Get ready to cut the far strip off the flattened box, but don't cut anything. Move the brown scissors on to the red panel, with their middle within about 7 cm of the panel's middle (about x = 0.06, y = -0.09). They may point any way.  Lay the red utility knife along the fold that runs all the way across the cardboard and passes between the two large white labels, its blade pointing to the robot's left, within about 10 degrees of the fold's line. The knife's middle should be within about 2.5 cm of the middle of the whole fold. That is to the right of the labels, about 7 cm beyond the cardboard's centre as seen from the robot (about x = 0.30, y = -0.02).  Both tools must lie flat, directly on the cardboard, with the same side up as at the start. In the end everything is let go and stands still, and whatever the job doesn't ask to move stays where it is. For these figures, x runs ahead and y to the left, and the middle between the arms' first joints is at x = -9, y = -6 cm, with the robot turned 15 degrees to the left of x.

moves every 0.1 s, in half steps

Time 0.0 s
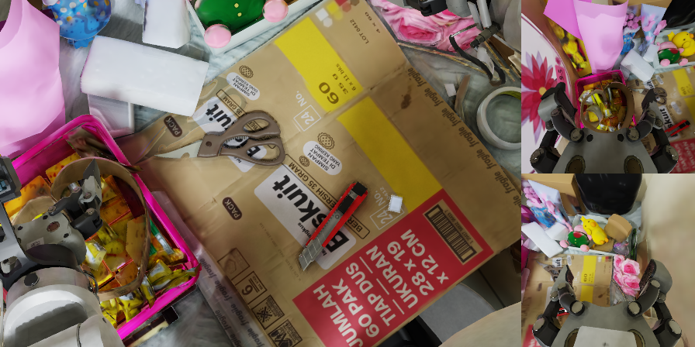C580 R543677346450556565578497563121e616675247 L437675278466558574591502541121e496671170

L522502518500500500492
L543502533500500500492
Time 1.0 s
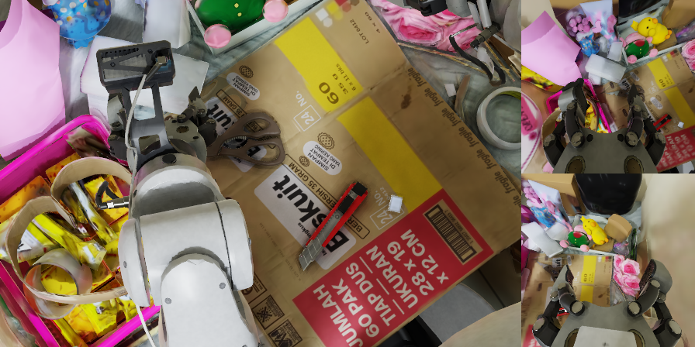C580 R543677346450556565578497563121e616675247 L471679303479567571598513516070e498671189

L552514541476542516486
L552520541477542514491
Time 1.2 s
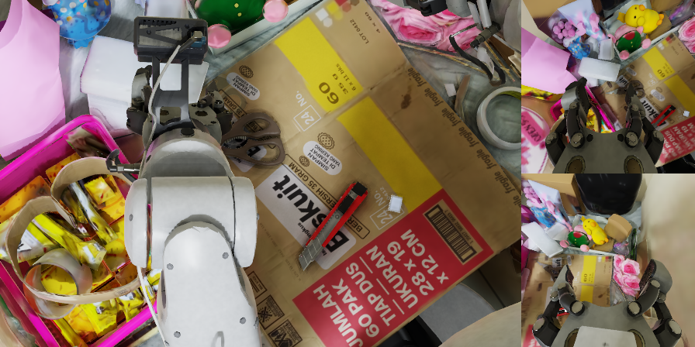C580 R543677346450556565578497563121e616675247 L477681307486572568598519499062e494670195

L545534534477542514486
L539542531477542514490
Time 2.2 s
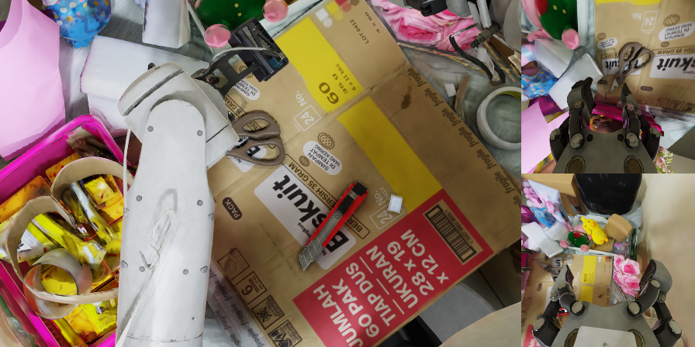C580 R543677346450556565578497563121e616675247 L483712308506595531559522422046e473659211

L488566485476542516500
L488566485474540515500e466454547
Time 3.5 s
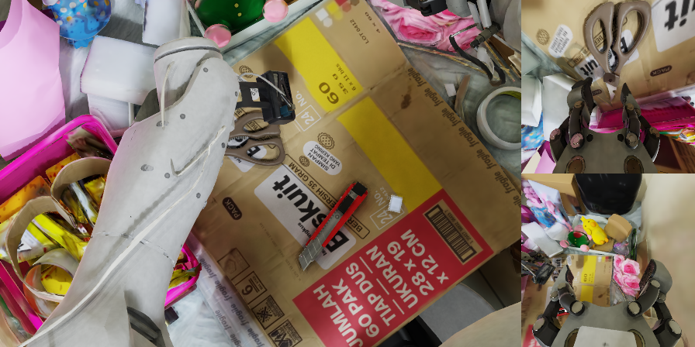C580 R543677346450556565578497563121e616675247 L481732304500600505518505402046e466640230

L494542491
L496536491
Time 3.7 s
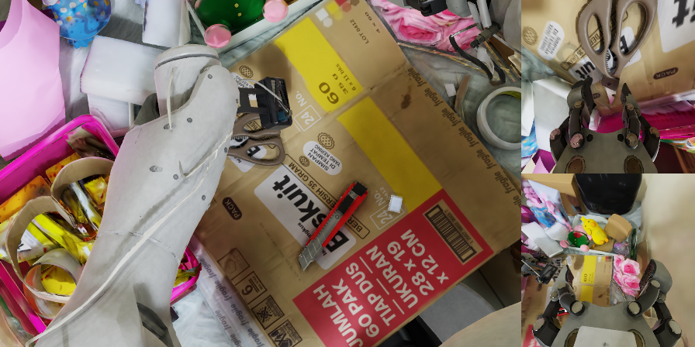C580 R543677346450556565578497563121e616675247 L480737303500600505518505402046e468640231

L500526493e509488515
L499520494e506482518
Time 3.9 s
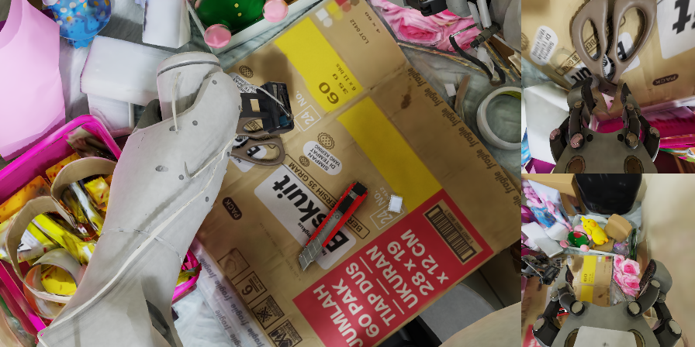C580 R543677346450556565578497563121e616675247 L481740302501600505519504402046e468640231

L489508498498504503471
L493502500499502502471
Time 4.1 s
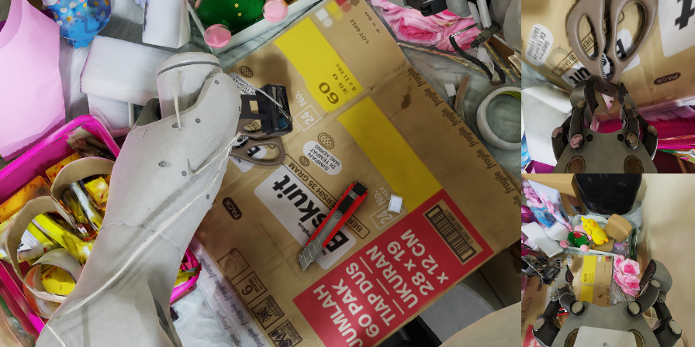C580 R543677346450556565578497563121e616675247 L480741302500600504517504402035e469638233

L496500502501500503481
L497500501500500500485
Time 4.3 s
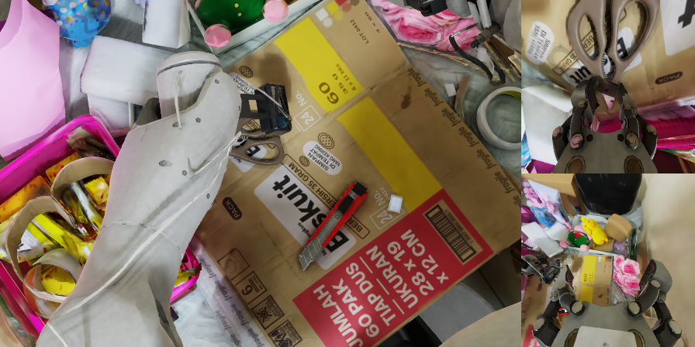C580 R543677346450556565578497563121e616675247 L480741302500600504517504402034e469638233

L498500499500500500485
L497500501500500500484
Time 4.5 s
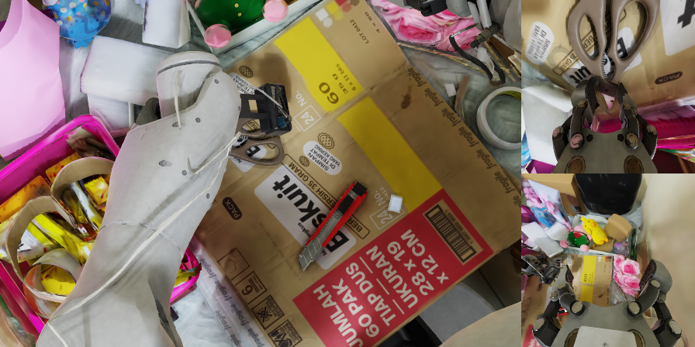C580 R543677346450556565578497563121e616675247 L480741302500600504517504402034e469638233

hold
hold
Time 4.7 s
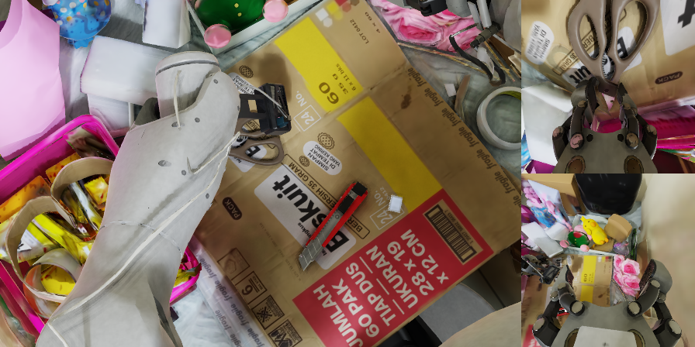C580 R543677346450556565578497563121e616675247 L480741302500600504517504402034e469638233

hold
hold
L500478500
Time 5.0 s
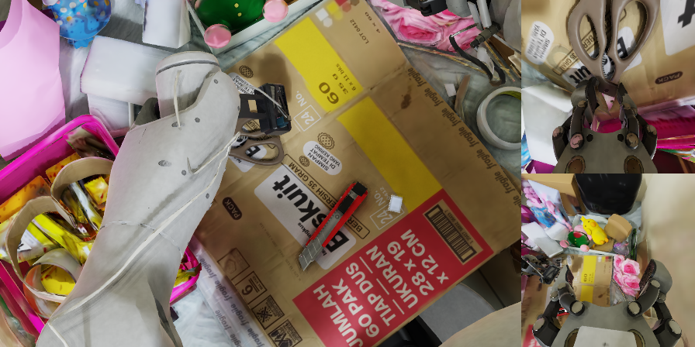C580 R543677346450556565578497563121e616675247 L480740302500600503517503402034e468638233

L500456500
L526438488501494498490
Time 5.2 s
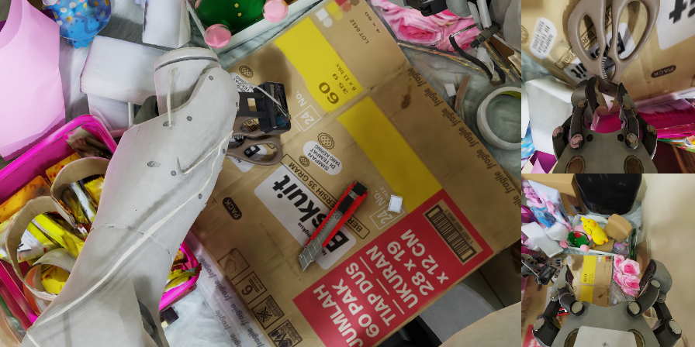C580 R543677346450556565578497563121e616675247 L479735301498600503518503402034e465637231

L547430473501490498490
L581458449500490496490e458488477
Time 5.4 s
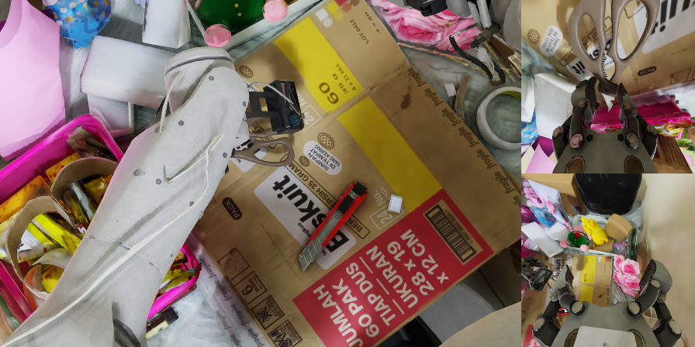C580 R543677346450556565578497563121e616675247 L483730299498600503522504402034e461637229

L596486435500488496490e476500478
L600500421498490499490
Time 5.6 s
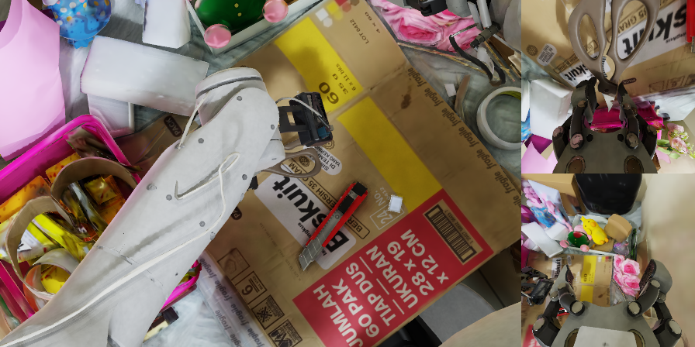C580 R543677346450556565578497563121e616675247 L492728293499600504527504404034e458636227

L603500420498488496490
L607502418499490494490
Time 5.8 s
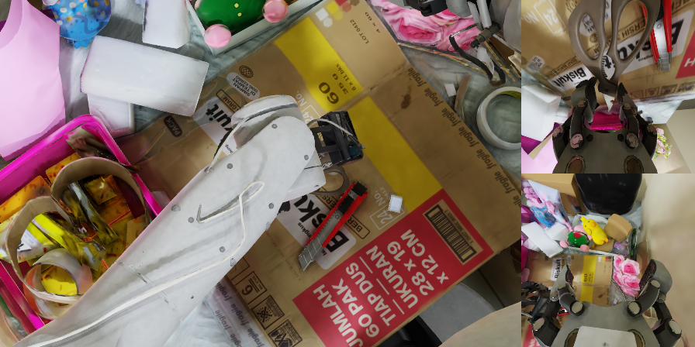C580 R543677346450556565578497563121e616675247 L504728284499600504533504406034e459640224

L605502421499490494490
L603502420498488496490
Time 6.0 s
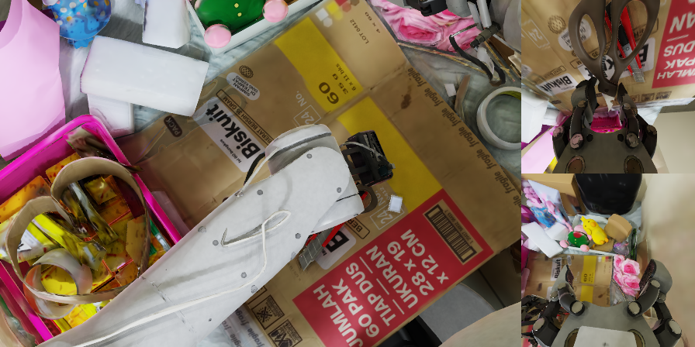C580 R543677346450556565578497563121e616675247 L512728278500600504537504407034e459642222

L607500422498488496490
L608498421498490496490e531518507
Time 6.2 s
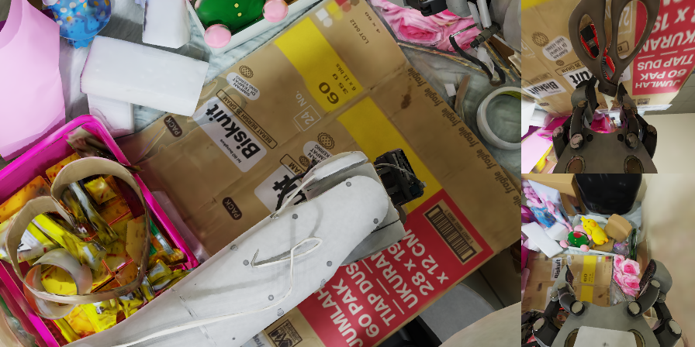C580 R543677346450556565578497563121e616675247 L522728270500600503542503409034e462646221

L607498422498490496490e534512514
L597504426499490497490
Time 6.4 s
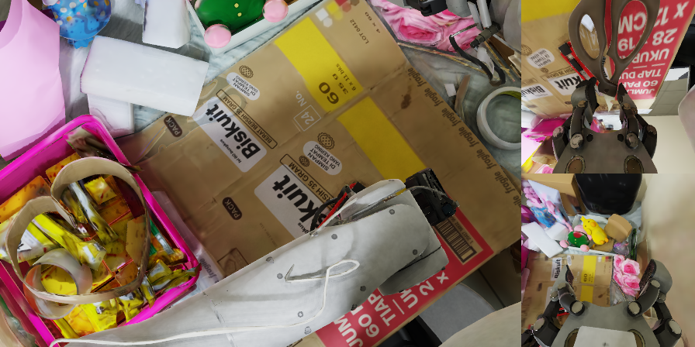C580 R543677346450556565578497563121e616675247 L534729261500600503548503412034e467648223

L592508430499490497490
L564528450498494496490e534512509
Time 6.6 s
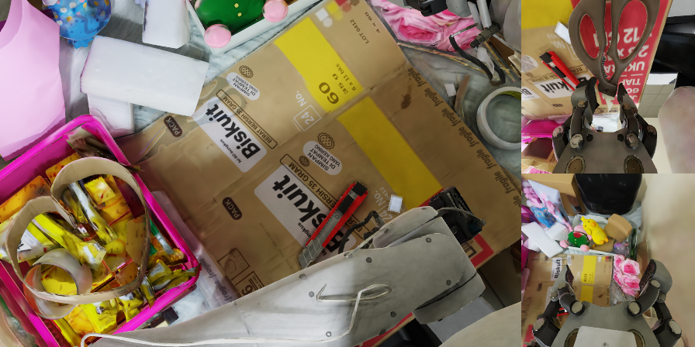C580 R543677346450556565578497563121e616675247 L541729256500600503551503414034e470650223

L535542474e523502512
L501542494
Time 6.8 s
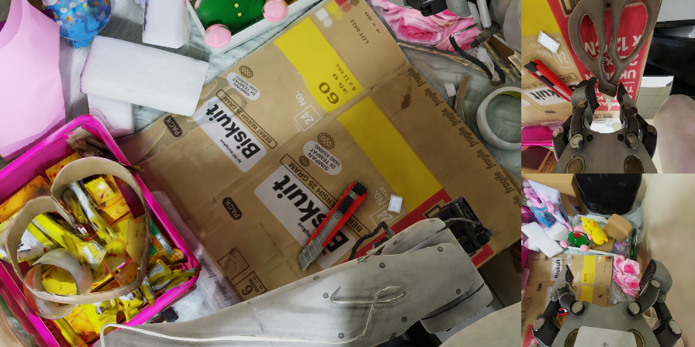C580 R543677346450556565578497563121e616675247 L545735253502600503552501414034e473650224

L501532498
L503520499
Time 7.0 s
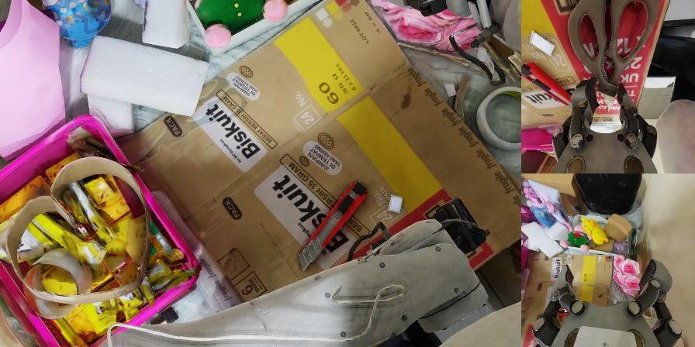C580 R543677346450556565578497563121e616675247 L545737253502600502552501414034e474651224

L504514498e506490513
L503508499e502488515
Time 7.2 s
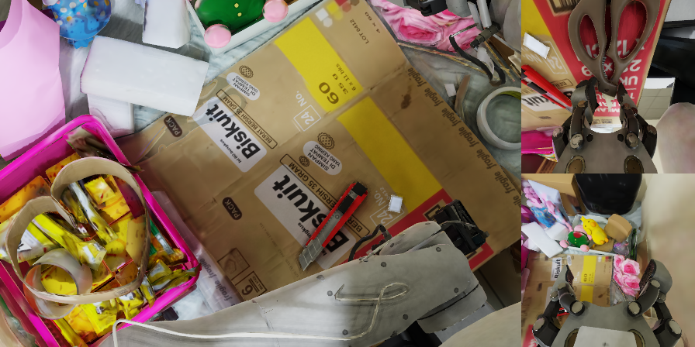C580 R543677346450556565578497563121e616675247 L545739253502600502552501414034e474650225

hold
hold
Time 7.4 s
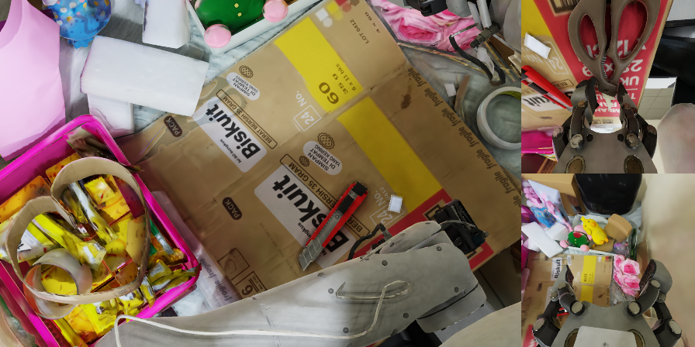C580 R543677346450556565578497563121e616675247 L545739253502600503551501414033e474650226

hold
hold
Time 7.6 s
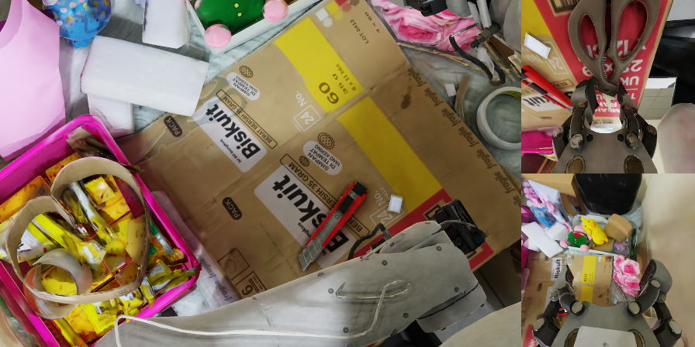C580 R543677346450556565578497563121e616675247 L545739253502600502551501414033e474650226

L501498498500500500516
L501498498500500500516
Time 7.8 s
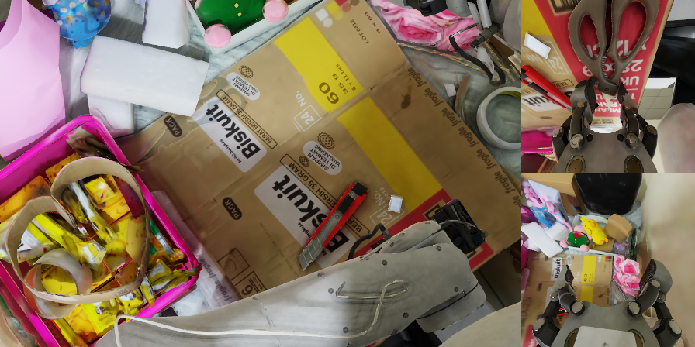C580 R543677346450556565578497563121e616675247 L545739253502600502552501414035e474650226

L500498500500500500512
L501496498
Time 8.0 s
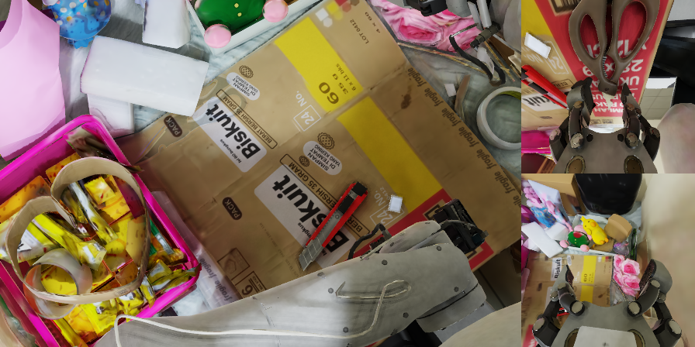C580 R543677346450556565578497563121e616675247 L545739253502600503552501414048e474649226

L500480500e495478520
L499466502e490470527
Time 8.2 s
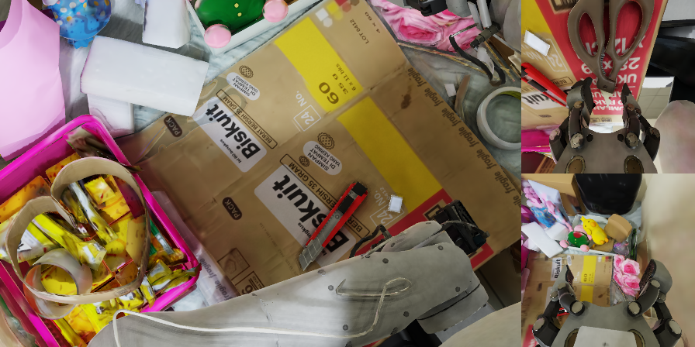C580 R543677346450556565578497563121e616675247 L545736252502600502552501415048e473648227

L478466531505490496500
L459472552509476489500
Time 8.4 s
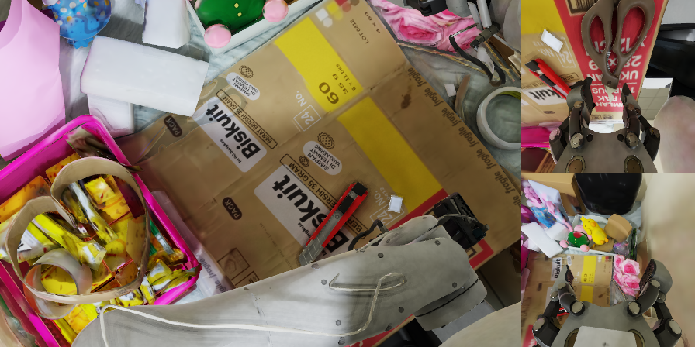C580 R543677346450556565578497563121e616675247 L543733256504600504556501417048e470645228

L438484574511466486500
L434492581510464483500
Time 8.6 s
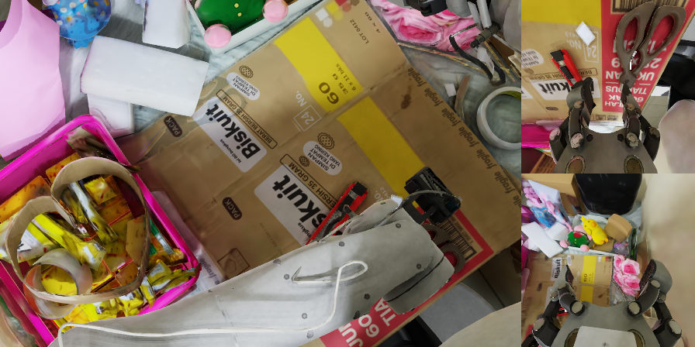C580 R543677346450556565578497563121e616675247 L538732261508599508563501422048e465644226

L441498569508468486500
L450500554506474490500
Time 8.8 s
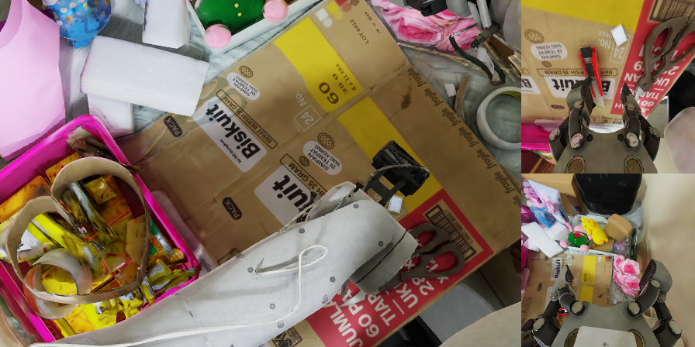C580 R543677346450556565578497563121e616675247 L531732270513598513573499432048e460644222

L469500535505484491500
L474500526503488495500
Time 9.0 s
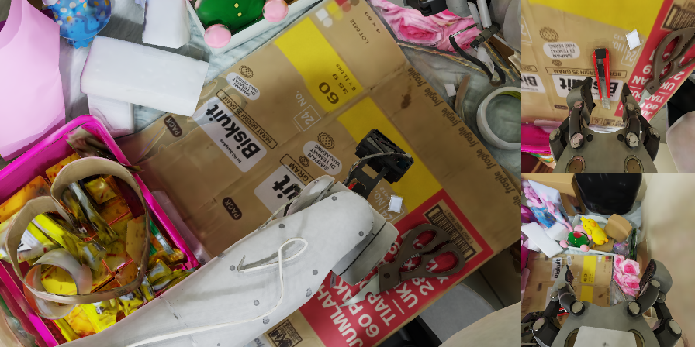C580 R543677346450556565578497563121e616675247 L528732273515598515576499435048e459644220

L487500513501492498500
L495500504
